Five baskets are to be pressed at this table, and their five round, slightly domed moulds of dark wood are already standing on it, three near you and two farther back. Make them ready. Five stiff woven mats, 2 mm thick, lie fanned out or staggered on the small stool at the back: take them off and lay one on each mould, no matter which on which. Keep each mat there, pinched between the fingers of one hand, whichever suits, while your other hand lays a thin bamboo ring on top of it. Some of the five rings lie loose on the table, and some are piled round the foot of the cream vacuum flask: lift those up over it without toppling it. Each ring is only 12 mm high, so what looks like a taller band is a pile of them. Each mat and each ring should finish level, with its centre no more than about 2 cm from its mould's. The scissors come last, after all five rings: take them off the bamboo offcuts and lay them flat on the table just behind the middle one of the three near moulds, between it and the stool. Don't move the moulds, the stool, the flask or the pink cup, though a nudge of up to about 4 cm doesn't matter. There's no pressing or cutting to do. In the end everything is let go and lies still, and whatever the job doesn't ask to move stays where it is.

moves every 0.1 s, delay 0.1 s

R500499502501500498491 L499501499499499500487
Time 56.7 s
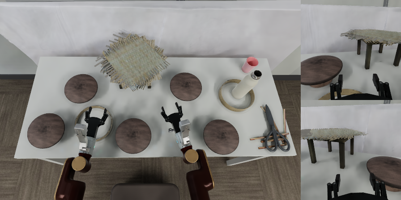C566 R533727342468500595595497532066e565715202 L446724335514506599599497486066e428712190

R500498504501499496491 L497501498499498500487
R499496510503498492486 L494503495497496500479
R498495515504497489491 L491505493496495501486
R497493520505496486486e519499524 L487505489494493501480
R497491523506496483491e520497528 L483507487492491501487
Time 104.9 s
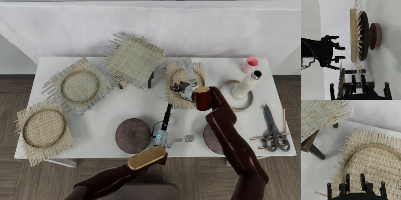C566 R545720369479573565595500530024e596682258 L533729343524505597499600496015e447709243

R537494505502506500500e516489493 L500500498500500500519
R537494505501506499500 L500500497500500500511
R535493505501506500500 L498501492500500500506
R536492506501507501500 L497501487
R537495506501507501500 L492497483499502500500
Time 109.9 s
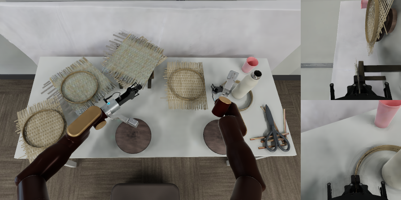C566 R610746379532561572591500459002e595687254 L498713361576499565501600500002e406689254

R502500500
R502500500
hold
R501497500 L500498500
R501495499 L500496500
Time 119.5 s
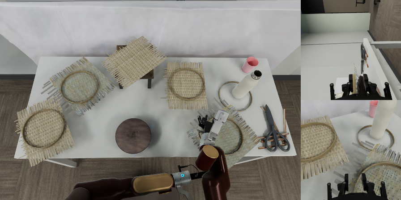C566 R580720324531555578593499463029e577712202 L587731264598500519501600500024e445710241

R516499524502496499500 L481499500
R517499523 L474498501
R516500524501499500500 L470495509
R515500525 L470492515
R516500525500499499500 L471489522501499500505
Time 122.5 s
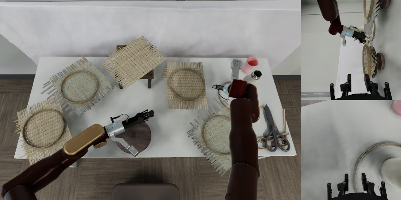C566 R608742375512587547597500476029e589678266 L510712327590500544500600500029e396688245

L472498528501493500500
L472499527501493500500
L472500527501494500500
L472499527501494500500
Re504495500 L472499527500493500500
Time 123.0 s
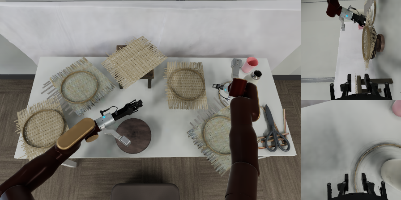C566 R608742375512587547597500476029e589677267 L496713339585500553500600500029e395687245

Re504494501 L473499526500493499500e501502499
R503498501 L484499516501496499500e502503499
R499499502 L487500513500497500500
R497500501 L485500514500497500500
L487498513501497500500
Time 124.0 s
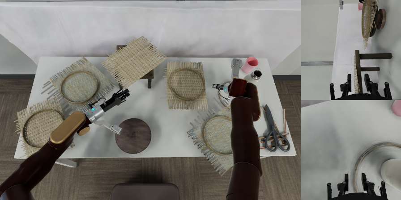C566 R608742375512587547597500476029e590676267 L481714353578500563500600500029e395686246

L493498507501498499500
Re503495501 L494497507
Re504494501 L494498506
R503500500 L494497506500499500500
L495497506
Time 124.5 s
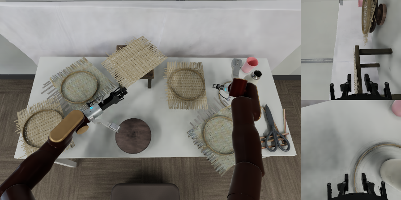C566 R609742375512587547597500476029e591675267 L479714355576500564500600500029e395686246

R497500500 L497498504
R498500500 L498498502
L500497501
L500497501
L500497501
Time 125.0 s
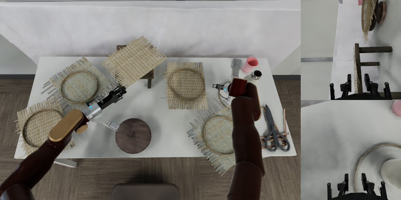C566 R608742375512587547597500476029e591674267 L478714356576500565500600500029e395686247

L500497501
L500498501
hold
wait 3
R500502500 L502500501
R500505500 L503500503
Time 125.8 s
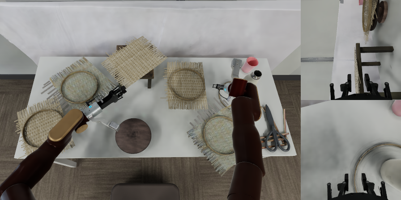C566 R608742375512587547597500476029e591674267 L478713357576500565500600500029e395686247

R500511499 L506501506500499500500
R498516499 L509502509
R498518498 L510501509
R498517498 L509502509
R499511498499500501471 L505502505500499500470
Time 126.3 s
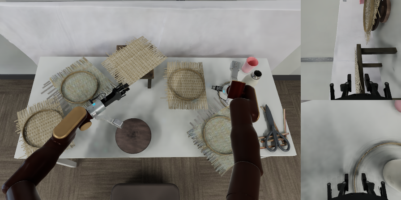C566 R609748375512587548597500475029e590675267 L481713360575499566501600500029e398687249

R498504499499500501471 L502502501500499500470
R499500500500500500483 L500502499500500500482
R498501500
R498501500
hold
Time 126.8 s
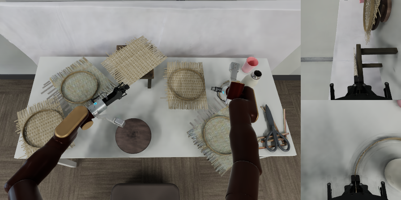C566 R609749375512587547597500475002e589675268 L482714361575499566501600500002e400688250

R498498500 L500499499
R499495500 L500497500
R500490500 L500493500
R501486499 L500489500
R500484500 L499486501
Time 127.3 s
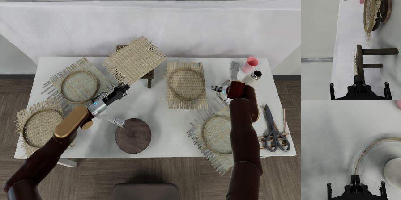C566 R608746375512588547597500475002e590675267 L483712361575500566501600500002e399687250

R501485500 L499487501
R501492500 L499492501
R501497500 L500496500
hold
hold
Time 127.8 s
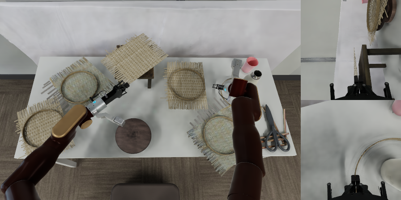C566 R608742375511587547597500476002e591674267 L483709361575499566501600501002e398686250

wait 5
R499496501 L499500499
R499492502 L499500497
R498480506 L499500492500501500498
R497470509 L499500488500502500498
R496463511503499500499 L498500486500503500498
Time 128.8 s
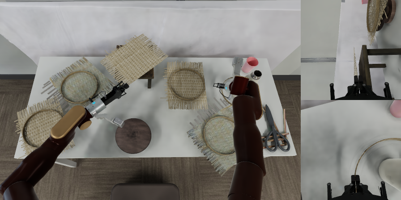C566 R608737375512588546597500475002e592673267 L482708359576499566500600500002e396686249

R495461509504499499499 L498499485
R498465506503500499499 L499499486500502500498
R498465505504500499499 L500500486500503500498
R499462503506500499499e513496493 L499499487
R499461502507500499499e515495492 L498500487500502500498
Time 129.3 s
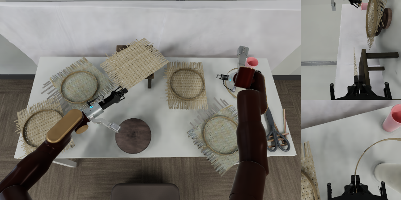C566 R607719378512585551597501475002e593671267 L481708352578500562500600500002e393684245

R503476501504500498499 L500500490
R499476502504499499499 L500501490500502500498
R500468501504500498499 L499500488
R500461502506500498499 L498501487500502500498
R498473502505499500499e511490495 L500501491
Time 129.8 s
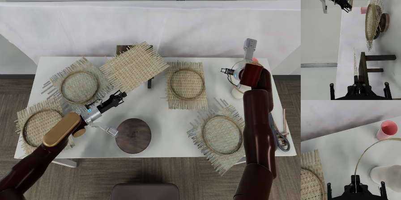C566 R607704379515580558597500475002e598669265 L480708347580500560500600500002e390683242

R498474500504499499499e514488494 L500501489500502500498
R501468497504499497499 L500500486501503500498
R495465500506498498499 L499501486
R487473494505496499499 L499501484500503500498
R478479488503493499499e516493487 L498501480500504500498
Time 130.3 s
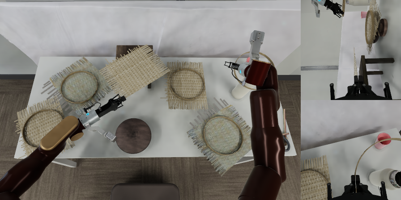C566 R605689378514575565598501478002e603666262 L480707342582499558500600501002e387681239

R473490484501490500499e519492484 L497501479500504499498
R475496482500490498499 L498501478500503499498
R471503482499490499499 L498502479500503500498
R470506482498490500499 L498502479500503500498
R471505482499490500499e514489487 L498502479500504500498
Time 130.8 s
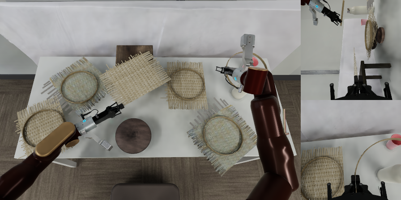C566 R591686369503575567600501495002e610665256 L478707332585498553501600502002e383678235

R471504482499490500499e515485486 L498502478500504500498
R474504482499490498499 L498502479500503500498
R470503483499490499499 L498503478499503500498
R470505481498490499498 L498503478499503500498
R471506481498490499498e509488492 L498503479500504500498
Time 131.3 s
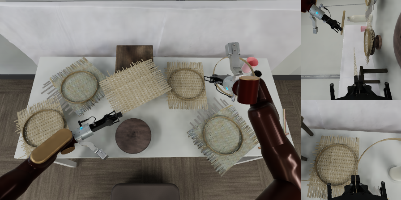C566 R576687360491576565599501512002e614662251 L477708322587498549501600501002e380675230

R471507481499490500498e509485491 L498503479500504500498
R473505482499490499498 L497503479500503500498
R472506481499491499498 L497503479500503500498e496497489
R471507481499491499498 L498504479499503499498e496497489
R472510480498491500498e504491496 L497503480500503499498
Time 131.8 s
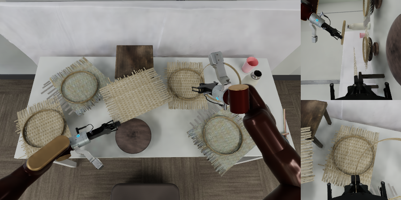C566 R562690350481577561596501529002e617658248 L476709312590498544501600502002e377672226

R472510480498491500498e504489497 L497505480500503500498
R475508481499492499498 L497506479499503500498
R472508480499491499498 L497506479499503500498
R472510480499491499498 L497507480
R472511479498492499498 L497507480500503500498
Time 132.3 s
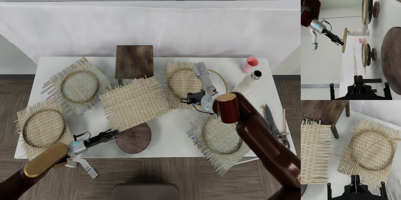C566 R549694340473579555590501543002e618656247 L474711302592498539501600502002e376669222

R470511479498492500498e500493503 L496508480499503500498
R470510479499491500498e500491504 L496509481499503500498
R474509480499491499498 L496510480
R473509480499492499498 L496510481499502500498
R471509480499491499498 L496510481
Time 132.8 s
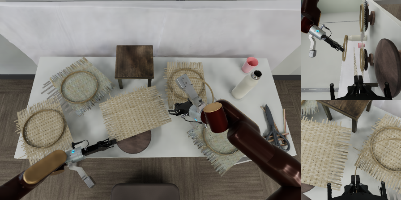C566 R535699330466580549583501556002e618655249 L472715293593498535501600501002e374666220

R470510479498491499498 L496510482499502500498
R472510479498491499498e495495510 L496511482499503501498
R472511478498491499498e495493510 L495511482
R473510480499491499498 L495510483500502500498
R472510479499491499498 L496510483
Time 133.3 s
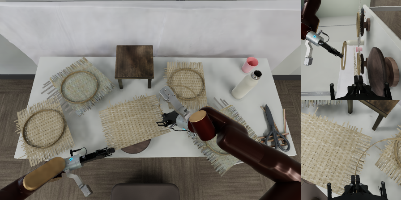C566 R521704319461582541574501568002e615655253 L470720284595499532501600501002e374665218

R472511479499491499498 L497510486499502500498
R473512478499491499498 L497510487
R473513477499491499498e490496513 L497509489
R473513477499491499498e489494514 L497509489499501500498
R474512479499491498498 L498508491
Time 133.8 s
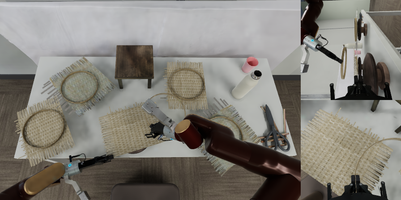C566 R508710308456584533562501578002e610656258 L469724278595499530500600500002e374665217

R474512479499491499498 L498508492
R474512479499491499498 L499508493500501500498
R473513477498491499498e483498516 L499508493
R473513477499491498498e481496517 L499506495
R475512480500491498498 L499507495
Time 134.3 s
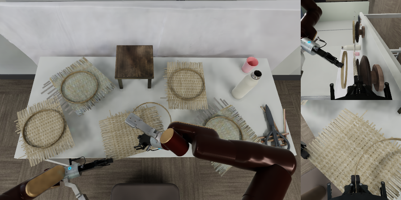C566 R495715297454585525550502587002e603656265 L468727275596500529500600500002e374666217

R475512480500491498498 L500506497
R476512480499492499498 L500506497
R486508488499495499498 L500504498
R489509490499496499498e489492508 L500505498
R488511490499496499498e488491509 L500505499
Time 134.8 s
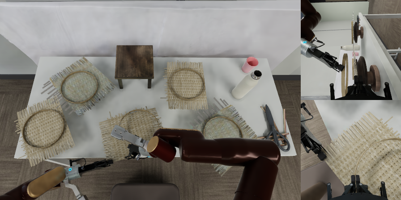C566 R485720289453586518539501592002e594658271 L468730274596500529500600500002e375667217

R491508493500496499498 L500504499
R494508496 L500502498
R493509496500498500498 L500501498
R494509494 L500501498
R496508496e495496504
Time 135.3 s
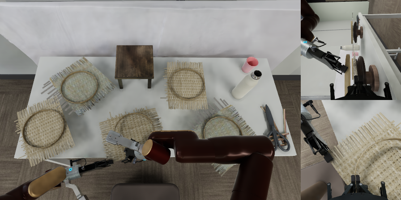C566 R481724285453587516534501594002e590657274 L468731274596500529500600500002e375668217

R498508498500499500498e496495503
R499508499
R499508500
R499508499
R500507499
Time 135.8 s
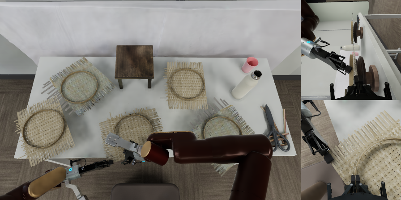C566 R481728285453587516533501594002e589656275 L468731274596500529500600500002e375668217

R499505499
R499503499
R499502499
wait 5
R500500500500500500514
R500500500500500500510
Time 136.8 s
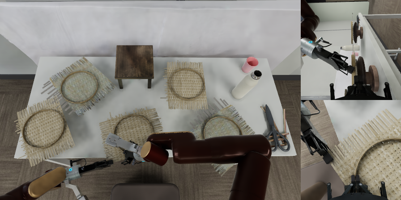C566 R480729284453587515533501594003e589657275 L468731274596500529500600500002e375668217

R500499500500500499515
R500498501500500500508
R501493502501500500506
R502489502
R506484502501500500506
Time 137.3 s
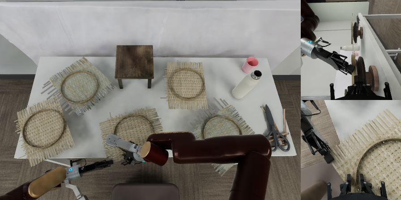C566 R480728284453587515533502594019e589656274 L468731274596500529500600500002e375668217

R512480504500501500505
R522482508500503500508 L500500500500501501514
R529485511501504500506 L500500500500501501510
R534492512501505500508 L499498502500500500521
R534496512501505500505 L499497502500500499514
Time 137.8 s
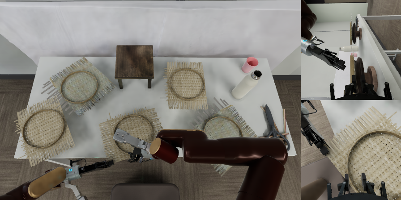C566 R490721287453587516536502593030e598652270 L468732273596501528499600499014e375668217

R535499511501505500506e527489478 L495498501501500499510
R536499511500505500500e525489477 L492499500
R536499512500505500506 L488500498
R536499512501506499500 L485500496
R535500511500506499506 L484501497499500502500
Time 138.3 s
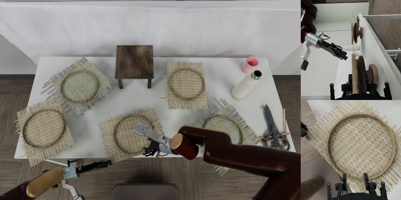C566 R507721293454586521544501590039e611648259 L464731273596499528501600501025e374666217

R535500511500505500500 L483501498
R536500512500506500500 L483499500499500502500
R536499512500506500500 L483499501499500503500
R535499511501506500500 L483496503499500503500
R536499511501507500500 L484494504499500503500
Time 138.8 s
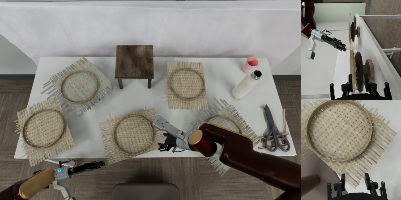C566 R524721298456586525552502586044e620646246 L456730272596504528496600499025e373661216

R536499509500508500500 L486493506499499503500
R537499510500508500500 L488493506500500503500
R536499509500508500500 L490494505500500503500
R537499509501508499500 L490494505500500503500
R536498509501508499500 L492493505499500502500
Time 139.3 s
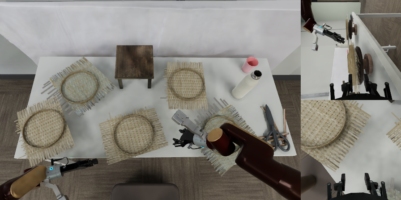C566 R542721303460586530562501579044e626644233 L449728274595509528491600497025e372655215

R536498509500509500500 L493493505499500502500
R537498509500509500500 L494494505500500502500
R537499509501508500500 L494494505500500502500
R536499508501508500500 L494493505499500502500
R537499508500509500500 L493492505499500503500
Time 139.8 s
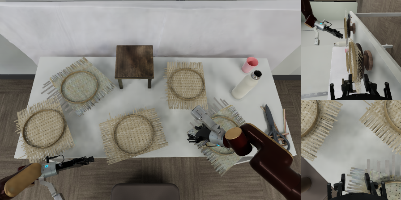C566 R559720307464586536572501569044e628644222 L446725276595513528487599496025e371651214

R537498509500508500500 L493491506500501503500
R537498509500508500500 L493489507500501503500
R537498509501509500500 L496493505
R537497509501509500500 L498496503
R537497509501508500500
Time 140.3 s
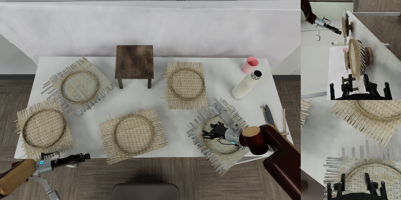C566 R577721310469586540581501559044e629643215 L443722278595518527483598495025e371647214

R537497509501508499500
R537497509501508499500
R537497509501508500500
R537497509501509500500
R537498509500509500500
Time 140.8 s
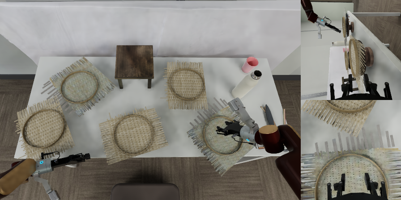C566 R595720315475586544588501548044e629643212 L443721279595517527483598495025e371647214

R536497509500508500500
R537497509501508500500
R536497509501508500500
R537498508501508500500
R537499508501508500500
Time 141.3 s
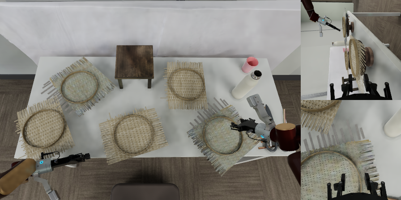C566 R613720319481586547594501535044e629643211 L443721279595518527483598495025e371647214

R536501507500508499500
R535505505500507499500
R535507504500507500500
R536510501500507500500
R534512501500506500500
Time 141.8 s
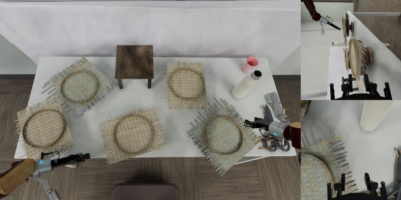C566 R630722322488586550597500523044e629643214 L443721279595518527483598495025e371647214

R534514500500506500500
R534514500500506500500
R534514500500506500500
R534514500500506500500
R533514499500506500500
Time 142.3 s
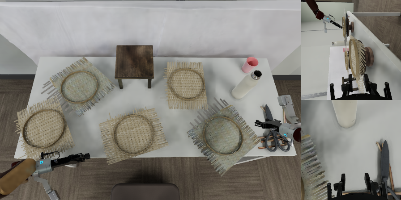C566 R647728323493585552599500513044e629644218 L443721279595518527483598495025e371647214

R533514499500506499500e499510511
R520509499500504499500e499509506
R516508500500503500500
R518507501500503500500
R515505501
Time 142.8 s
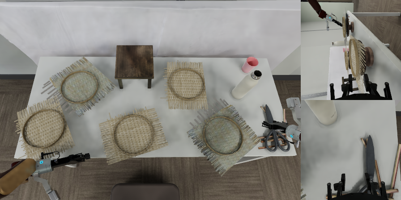C566 R659734323497585552600500506044e628647223 L443721279595518527483598495025e371647214

R513505500500502500500
R512505500501502501500
R510504500
R509504499500502500500
R508503501
